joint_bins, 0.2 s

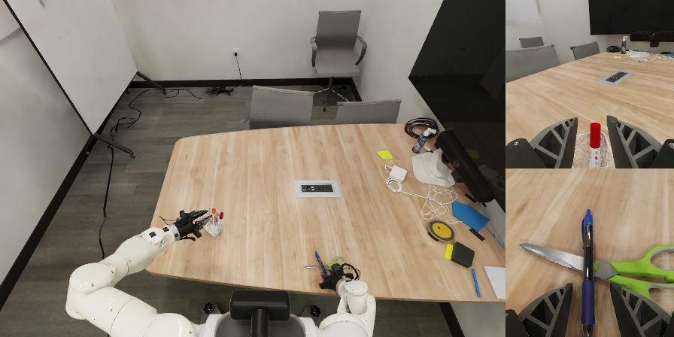R joints -115 -87 115 -117 -26 39 54, 328 -293 16, 61 20 -76, 31 -95 0, 33. L joints -4 -21 44 -85 -83 -29 -26, 516 238 188, 65 -72 -25, -75 -66 -5, 27. Camera -84 2 1196, 66 3 -75, 3 -100 -2

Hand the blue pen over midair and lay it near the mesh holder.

128 128 128 128 128 128 128 79 128 128 128 128 128 128 128 79
